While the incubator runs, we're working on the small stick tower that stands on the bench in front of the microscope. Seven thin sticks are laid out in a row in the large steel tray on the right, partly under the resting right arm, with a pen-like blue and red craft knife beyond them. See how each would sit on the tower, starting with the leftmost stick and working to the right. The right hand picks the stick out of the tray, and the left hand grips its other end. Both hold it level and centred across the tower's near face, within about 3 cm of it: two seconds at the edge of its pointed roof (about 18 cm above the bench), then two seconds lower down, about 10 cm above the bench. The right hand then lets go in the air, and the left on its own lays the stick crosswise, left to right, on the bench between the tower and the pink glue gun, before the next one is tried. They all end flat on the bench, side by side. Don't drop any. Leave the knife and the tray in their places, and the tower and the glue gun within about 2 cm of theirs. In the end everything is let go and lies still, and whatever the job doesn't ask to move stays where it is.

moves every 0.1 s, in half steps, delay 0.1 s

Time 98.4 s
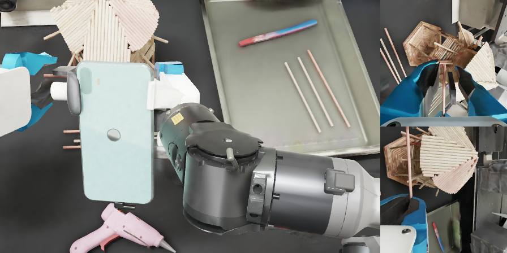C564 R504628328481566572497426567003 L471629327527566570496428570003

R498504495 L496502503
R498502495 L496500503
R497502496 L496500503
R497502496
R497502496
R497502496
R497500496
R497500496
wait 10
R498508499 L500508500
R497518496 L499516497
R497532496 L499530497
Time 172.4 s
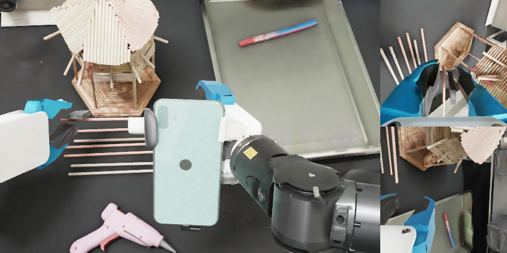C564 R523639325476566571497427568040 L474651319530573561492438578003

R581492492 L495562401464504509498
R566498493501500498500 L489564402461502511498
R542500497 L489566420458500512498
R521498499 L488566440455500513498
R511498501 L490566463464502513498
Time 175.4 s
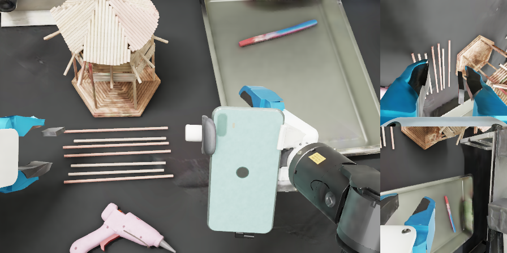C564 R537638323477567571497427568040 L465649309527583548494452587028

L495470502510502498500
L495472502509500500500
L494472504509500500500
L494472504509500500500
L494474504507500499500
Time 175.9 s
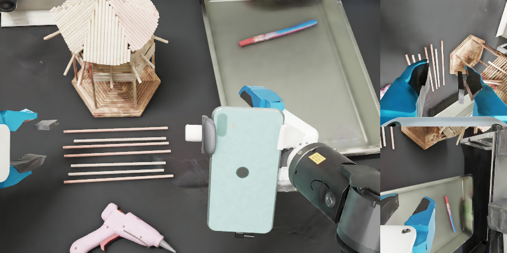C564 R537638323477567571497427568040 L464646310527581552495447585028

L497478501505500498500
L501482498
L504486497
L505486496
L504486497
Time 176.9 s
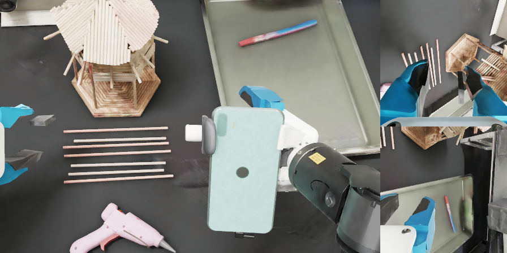C564 R537638323477567571497427568040 L463643310528579554494445583028

hold
hold
hold
hold
hold
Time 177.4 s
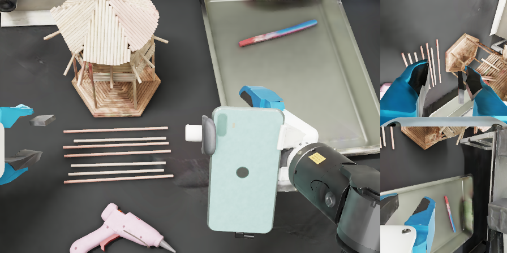C564 R537638323477567571497427568040 L463643310528579554494445583028

hold
hold
hold
hold
hold
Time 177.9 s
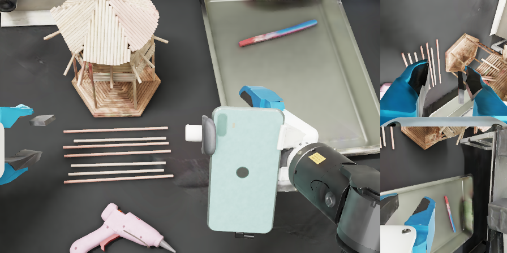C564 R537638323477567571497427568040 L463643310528579554494445583028

hold
hold
hold
hold
hold
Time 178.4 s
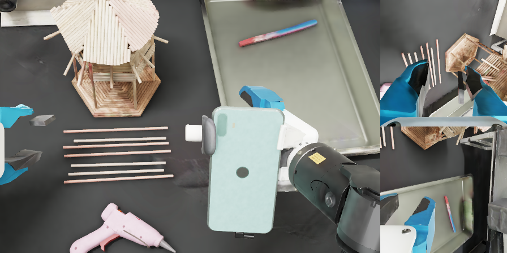C564 R537638323477567571497427568040 L463643310528579554494445583028

done
